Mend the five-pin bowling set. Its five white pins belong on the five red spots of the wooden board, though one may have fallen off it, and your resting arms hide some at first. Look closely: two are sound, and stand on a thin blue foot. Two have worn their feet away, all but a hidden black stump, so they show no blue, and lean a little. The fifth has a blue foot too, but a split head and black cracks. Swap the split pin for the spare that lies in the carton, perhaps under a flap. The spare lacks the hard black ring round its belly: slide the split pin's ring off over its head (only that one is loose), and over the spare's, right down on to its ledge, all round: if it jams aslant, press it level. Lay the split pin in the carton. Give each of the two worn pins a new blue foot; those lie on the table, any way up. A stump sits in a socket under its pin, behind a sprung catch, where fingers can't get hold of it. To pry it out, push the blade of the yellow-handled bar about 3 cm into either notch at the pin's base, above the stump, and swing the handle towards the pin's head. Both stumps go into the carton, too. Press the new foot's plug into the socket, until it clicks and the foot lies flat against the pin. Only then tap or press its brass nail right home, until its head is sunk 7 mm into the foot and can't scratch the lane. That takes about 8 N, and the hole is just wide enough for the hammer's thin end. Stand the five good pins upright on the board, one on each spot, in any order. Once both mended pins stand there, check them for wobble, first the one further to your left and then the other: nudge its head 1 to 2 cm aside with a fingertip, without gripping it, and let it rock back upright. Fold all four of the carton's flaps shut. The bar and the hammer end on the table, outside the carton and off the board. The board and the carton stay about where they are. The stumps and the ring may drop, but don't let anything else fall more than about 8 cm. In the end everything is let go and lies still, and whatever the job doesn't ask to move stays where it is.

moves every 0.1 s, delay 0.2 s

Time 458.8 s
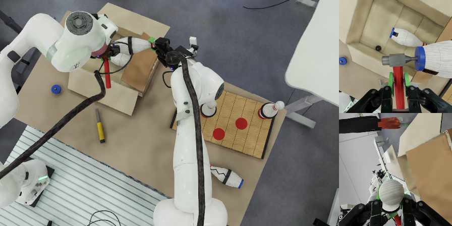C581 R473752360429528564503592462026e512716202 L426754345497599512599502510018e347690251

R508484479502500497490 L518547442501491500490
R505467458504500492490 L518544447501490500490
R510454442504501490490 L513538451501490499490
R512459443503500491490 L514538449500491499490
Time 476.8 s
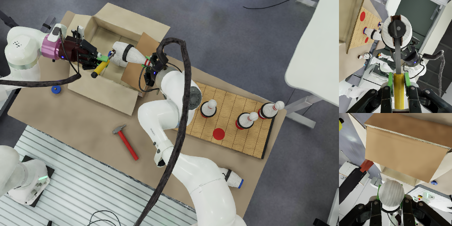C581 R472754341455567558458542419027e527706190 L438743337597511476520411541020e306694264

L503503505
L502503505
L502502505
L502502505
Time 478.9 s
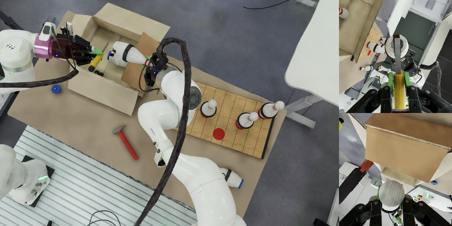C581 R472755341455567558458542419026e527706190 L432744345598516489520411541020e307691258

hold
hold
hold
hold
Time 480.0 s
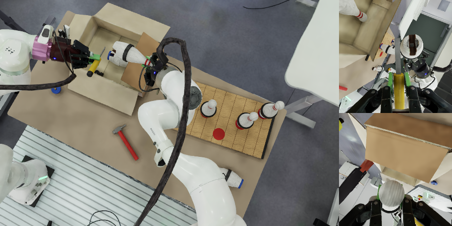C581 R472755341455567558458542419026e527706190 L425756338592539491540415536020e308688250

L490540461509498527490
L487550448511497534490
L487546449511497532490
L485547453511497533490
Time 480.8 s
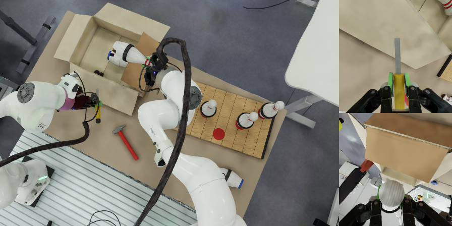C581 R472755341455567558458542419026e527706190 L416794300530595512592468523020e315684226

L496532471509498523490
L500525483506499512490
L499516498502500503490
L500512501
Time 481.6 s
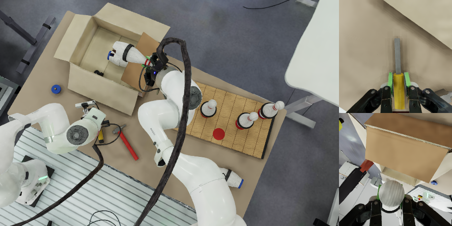C581 R472755341455567558458542419026e527706190 L412815286494597523597501523020e330684226

L503499501501501499522
L503498501501501499515
L503498501501501499506
L503498501
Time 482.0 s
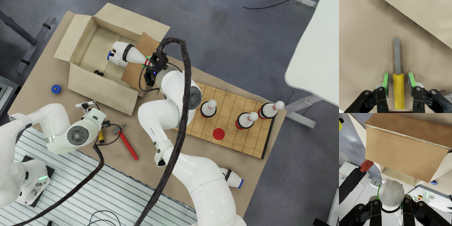C581 R472755341455567558458542419026e527706190 L412815286494597523597501523042e330684226

L502498500
hold
hold
hold
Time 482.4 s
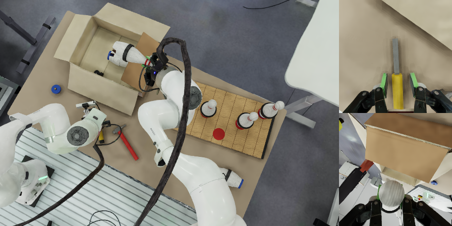C581 R472755341455567558458542419026e527706190 L413814286495597524597500523042e330684226

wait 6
L490482508498501500500
L481464515497503501500
L465468527495507501506
L458487531493511501506
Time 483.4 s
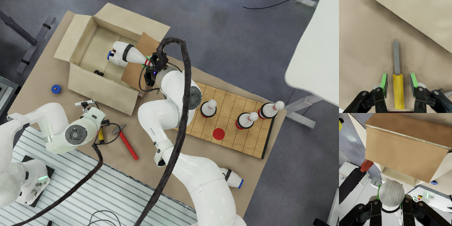C581 R472755341455567558458542419026e527706190 L409807290495597522598500521042e326684224

L454503537492511500510
L455497539493511499506
L456493535494511500508
L455495535493511500500
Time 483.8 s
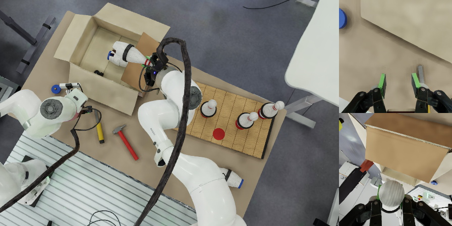C581 R472755341455567558458542419026e527706190 L390804305497599514600503505052e318684222

L456495537493511499507
L456495538493510499500
L461496533494509499506
L467497529495508499500
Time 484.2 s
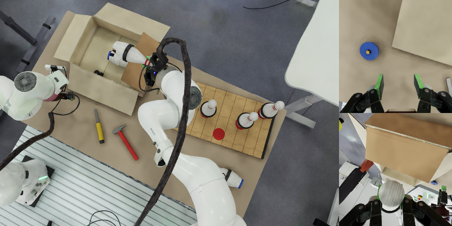C581 R472755341455567558458542419026e527706190 L371801320499600506599502489061e315684225

L479499519496506499500
L485499514497504500500
L495500506
L499500502
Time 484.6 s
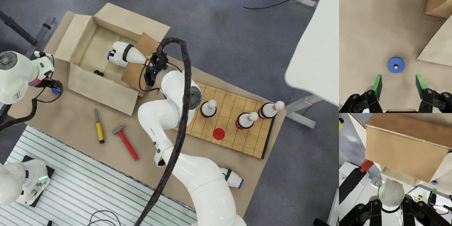C581 R472755341455567558458542419026e527706190 L360800329500600500598500480064e316684229

hold
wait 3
L500510501
L499518501
L499522501
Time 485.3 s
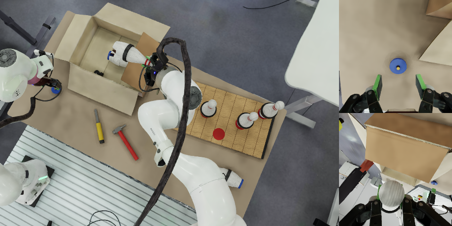C581 R472755341455567558458542419026e527706190 L360801329500600500598500479064e317684231

L500516501
L500507501
L500507501
L500508501
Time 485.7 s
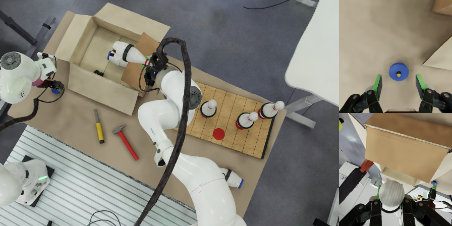C581 R472755341455567558458542419026e527706190 L359808329500600500598500479064e319684234

L500509501
L500508501
L500508500
L500508500
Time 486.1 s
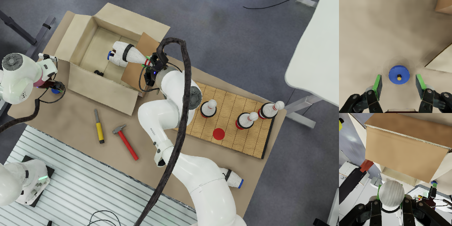C581 R472755341455567558458542419026e527706190 L359811329500600500598500479064e320684235

L501506501
L501502502501500500460
L500501501501500500460
L500501500500500500460
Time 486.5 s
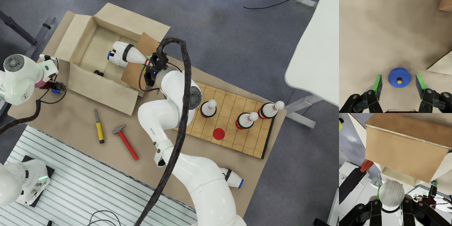C581 R472755341455567558458542419026e527706190 L359813329500600500598500479061e321684236

L499500500500500500460
L500500501500500500460
L500500501500500500460
L500500500500500500460
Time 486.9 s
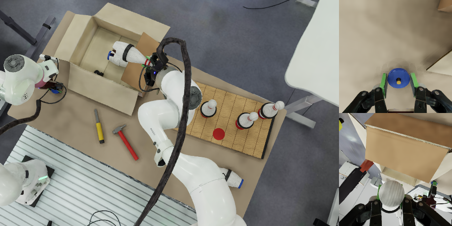C581 R472755341455567558458542419026e527706190 L359813329500600500598500479043e321684236

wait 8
L506475503499501497490
L512449506497501495490
L528441512491503483490
L538456517485506473490
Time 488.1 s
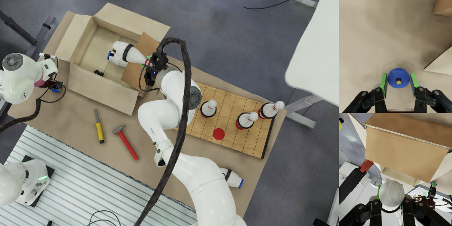C581 R472755341455567558458542419026e527706190 L362803331504600499598496479043e321684237

L547471525484507468490
L548468527485506469490
L552460524486506468490
L546462525487506468490
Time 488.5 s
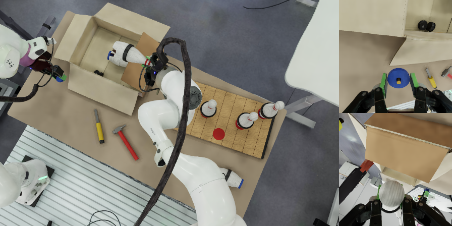C581 R472755341455567558458542419026e527706190 L381787339543587477585452477043e326686245

L547464526488505468490
L548462527488504467490
L546461526488503467490
L545461526489503467490
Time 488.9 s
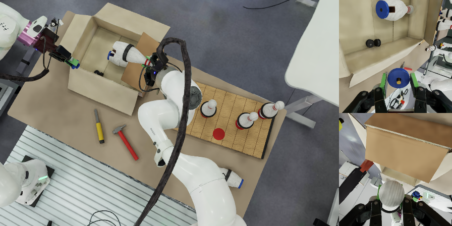C581 R472755341455567558458542419026e527706190 L401771348575552460551415484043e339694264

L544464524490502467490
L542466521489501467490
L533479509494500481490
L527490498498500495490
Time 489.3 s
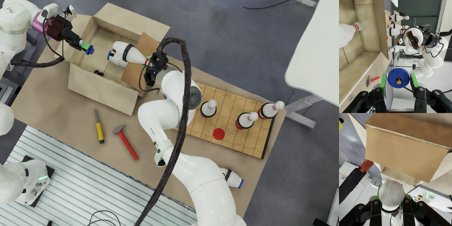C581 R472755341455567558458542419026e527706190 L419756358588505452505400499043e345705280

L518490493
L512492496
L503501500
hold
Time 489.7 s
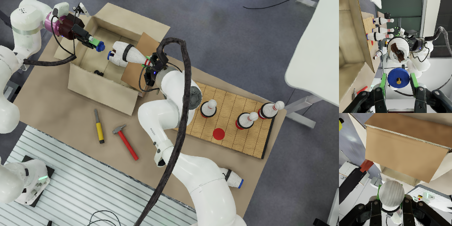C581 R472755341455567558458542419026e527706190 L428753356588501452501400500043e347708282

L499498501
L499497501
L499497501
L500498500
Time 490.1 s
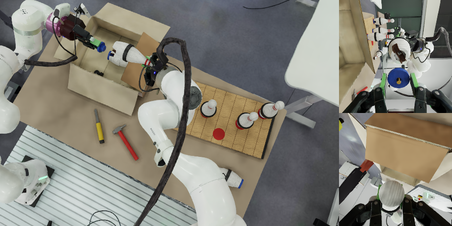C581 R472755341455567558458542419026e527706190 L428754357588500452501400500043e348708282

hold
hold
hold
hold
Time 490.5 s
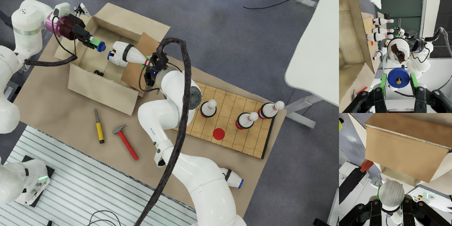C581 R472755341455567558458542419026e527706190 L428753357588500452500400501043e348708283

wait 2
L512499509500499500490
L523497517500497500490
L520499514
L510502503
L503501497
L507500496
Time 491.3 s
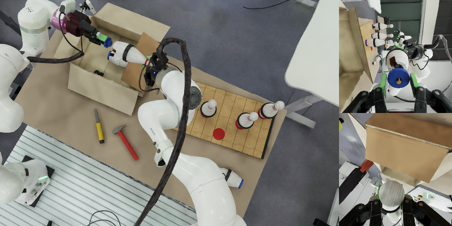C581 R472755341455567558458542419026e527706190 L435752361589500455500400501043e349710283

L509501495
L509502496
L508501496
L509500496
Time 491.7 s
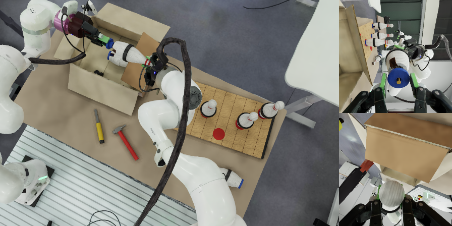C581 R472755341455567558458542419026e527706190 L438753359589500454500400501043e350709283

L510500496
L510501496
L511500495
L511500494
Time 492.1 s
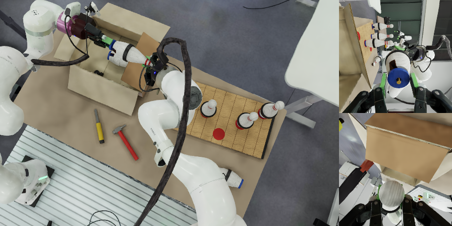C581 R472755342455567559458542419026e527706190 L441753358589500455500400501043e351709282

L510500494
R497499500 L509499493
R496499500 L509499494
R495499500 L508499495
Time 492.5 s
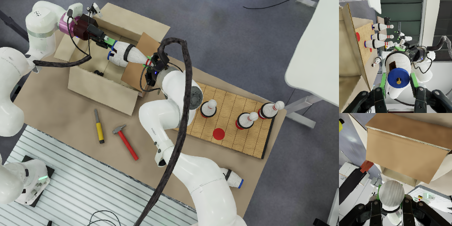C581 R474755341455568558458542419026e527706190 L443753357590500456500400501043e351709281

R494499500 L504500496
R494499500 L502500497
R494499500 L499500499
R495499500 L499500499
R497499500
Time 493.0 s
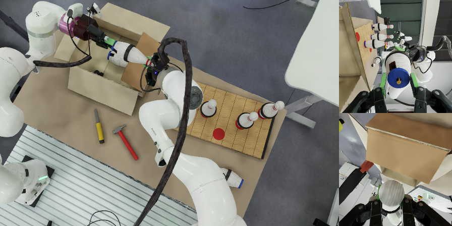C581 R473755341455567558458542419026e527706190 L442752357589500455500400501043e351708281

L502500499
L503500499
L503501499
L503501499
L503501499
L503501499
L503501499
L503501499501501500517
L503501499501501500517
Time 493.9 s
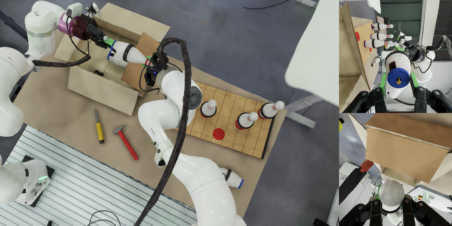C581 R473755341455567559458542419026e527706190 L442752357589500455500400501043e351708281

L502501499500501500517
L500502500500500500512
R504500500 L498501502
hold
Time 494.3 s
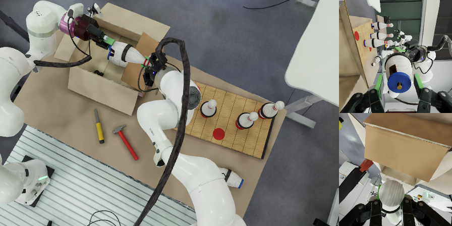C581 R472754341454567559458542419026e527706190 L443753357589500454500400500060e351709281

hold
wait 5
L475501510
L450502520
L455512500498500513500
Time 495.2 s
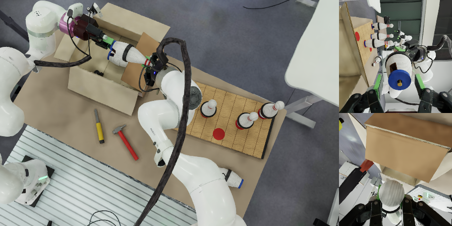C581 R472754341455567558458542419026e527706190 L441753358589500455500400500060e350708281

L483522472497500525500
L514525446499497531496
L512527443498494531500
L504532443498493531494
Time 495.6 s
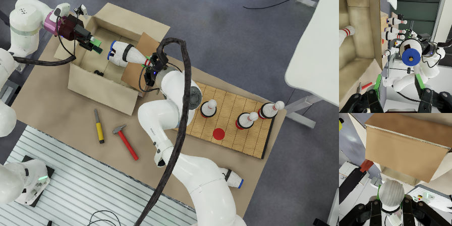C581 R472754341455567558458542419026e527706190 L430760350586524455529404504060e345701273

L507531445499492531500
L510530444500490531500
L508530444501489530500
L505530445502488529495
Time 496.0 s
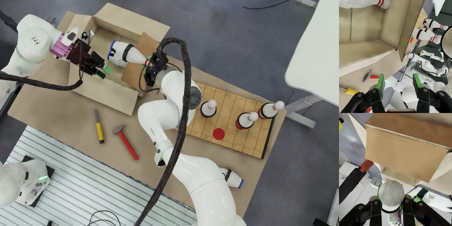C581 R472754341455567558458542419026e527706190 L433773327571560463568427513054e339689252

L506529447503487529495
L506529447505486529494
L506527449506485527500
L503515470504491516500
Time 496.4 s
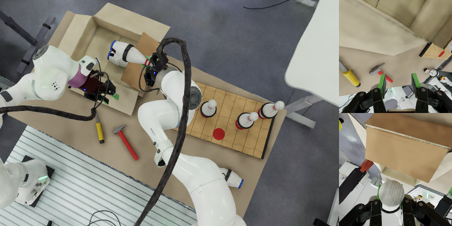C581 R472754341455567558458542419026e527706190 L436786303545586476588461526048e331685239

L503515472505491515500
L500510485503492511500
L507517466506491516500
L504511480504493510500
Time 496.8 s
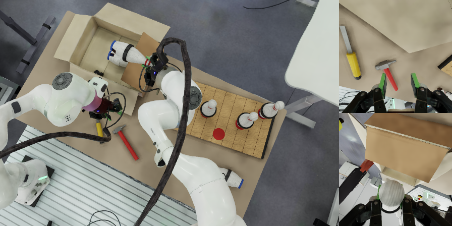C581 R472754341455567558458542419026e527706190 L438793289525596486591481537046e332684235

L504515475507492513500
L505515471507488514500
L504515471507491514500
L507509481505495509500
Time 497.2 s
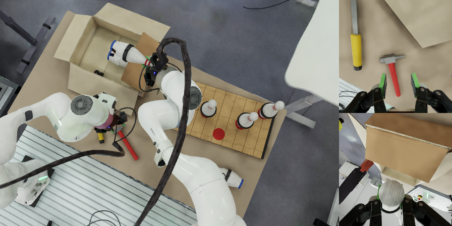C581 R472754341455567558458542419026e527706190 L438799277507600496587495549046e335684234

L500502500502497504500
hold
hold
hold
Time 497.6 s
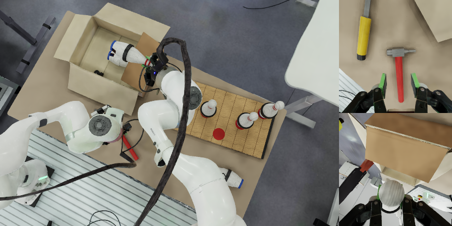C581 R472754341455567558458542419026e527706190 L440801272500600500585500553046e339685234

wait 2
L500511500
L500520500500498500500
L500524500
L502517501500498499500
L501506501
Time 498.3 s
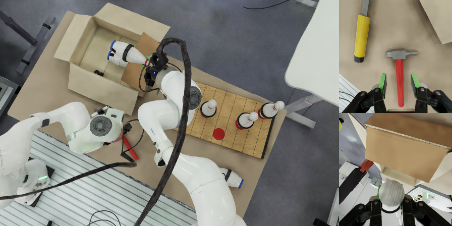C581 R472754341455567558458542419026e527706190 L440808272500600499584501555046e341685235

L500506500
L500508500
L500510500
L501509501
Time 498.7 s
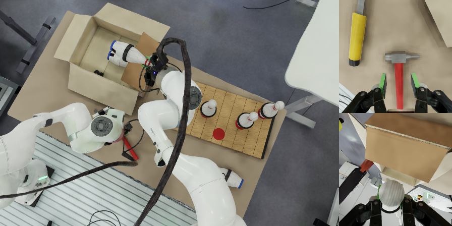C581 R472754341455567558458542419026e527706190 L440811272500600500583500556046e343686236

L501508500
L501508500
L500508501
L500504501501500500460
